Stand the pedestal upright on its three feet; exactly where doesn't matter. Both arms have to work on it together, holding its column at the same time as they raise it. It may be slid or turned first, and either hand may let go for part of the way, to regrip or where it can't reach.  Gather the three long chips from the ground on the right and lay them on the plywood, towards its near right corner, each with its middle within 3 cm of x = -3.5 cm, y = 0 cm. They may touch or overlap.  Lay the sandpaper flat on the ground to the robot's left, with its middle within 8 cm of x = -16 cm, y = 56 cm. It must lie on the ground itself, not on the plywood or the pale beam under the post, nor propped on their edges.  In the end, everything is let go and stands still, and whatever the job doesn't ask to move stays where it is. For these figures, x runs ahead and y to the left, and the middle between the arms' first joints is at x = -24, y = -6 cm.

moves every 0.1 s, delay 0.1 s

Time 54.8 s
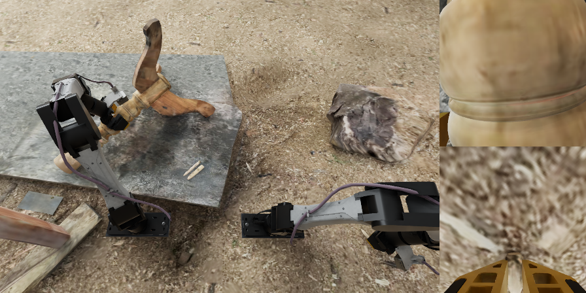C561 R630714275483598504419488442009 L400696384547586521561486422093

R474430543502452490500 L484418475512482512500
R459447550502443493500 L486419470510472512500
R444467553501439497500 L491440469504462506500
R439477553501437498500 L493459472500455501500
R438483552501436498500 L494476475499450496500
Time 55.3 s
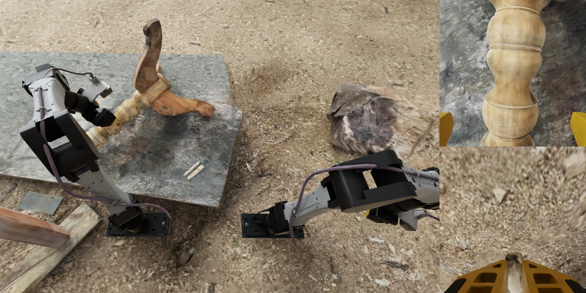C561 R618695294491600500465497406009 L394672375526588540580504440093

R438486551501436497500 L494483476500448493500
R437490549501436497500 L495484477502447491500
R435493547501437498500 L495484478505447490500
R434494543502437498500 L495485479507447488500
R433495539502437498500 L495487479509447487500
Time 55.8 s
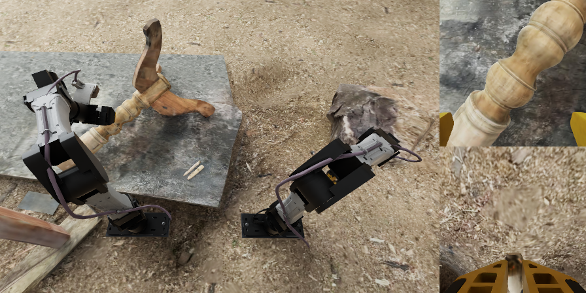C561 R592692318494600498548501412009 L391670368503587549600499497093

R432495533502437498500 L495489481512448486500
R431495529502437498500 L495490481514449486500
R430495523502438498500 L496492481516450485500
R429495518501438498500 L497492481518451484500
R428495512501438498500 L497494481520452483500
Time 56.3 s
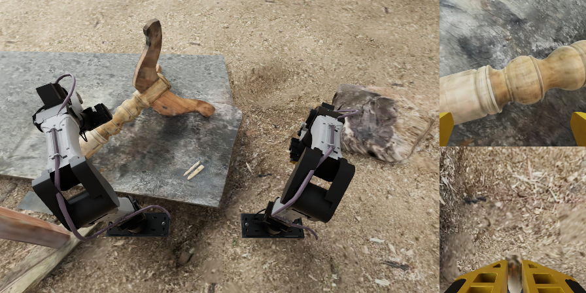C561 R563690335498600498598502479009 L387669362482581556582481554093

R428495508501438498500 L496494482522452483500
R429494502501438499500 L496496482524454482500
R429493500502438499500 L497497483525456481500
R427491498502438499500 L497499483527457481500
R426490497502438499500 L497500483529458481500
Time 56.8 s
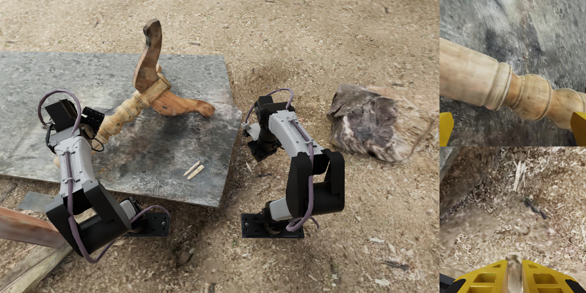C561 R531690338499600498580502560009 L384671356463571560536451579093

R425492495502438499500 L498502482530460481500
R426494493502437499500 L497503482532461480500
R426498492502437499500 L497506483532464481500
R425501492502436500500 L497508484532466481500
R430509492502439500500 L499511485530470483500
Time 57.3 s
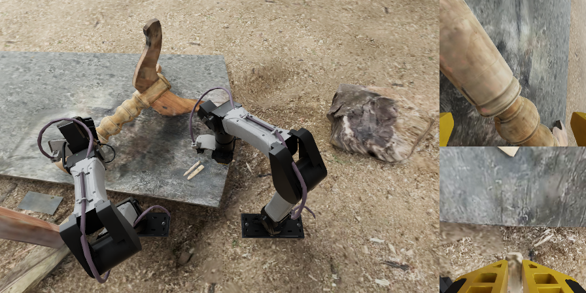C561 R498690336501600497510503599009 L381675349447558562487422562093

R435514494503442501500 L499513486529474484500
R447522495503450501500 L500519487524479487500
R457527496502456500500 L501524488520483489500
R471529497502467500500 L503524490514488492500
R479529498502474500500 L504523492508493495500
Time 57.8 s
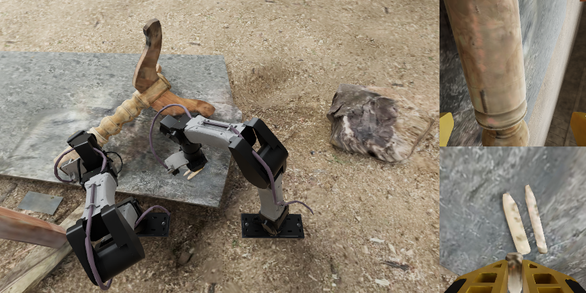C561 R475701334502600498448503585009 L380684345438548561461413529093

R487524498502481500500 L504514496505496497500
R494522496501485499500 L504504498504498499500
R500514495501490498500 L503497500504499500500
R504507493500493497500 L503495500504500500500
R505503493500495497500 L503495500503500500500
